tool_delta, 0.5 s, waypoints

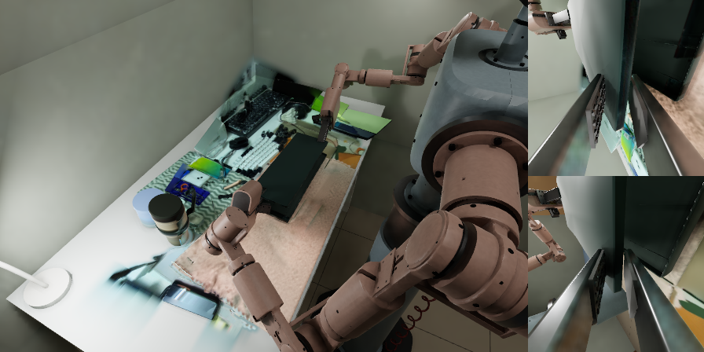R 215 741 970, -30 47 -83, 21 88 42, 16. L -10 740 697, 31 41 86, -19 91 -37, 20. Camera 822, 0 69 72, 100 0 0

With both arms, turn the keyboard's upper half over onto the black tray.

R501503502496500500497 L501507502497500501497
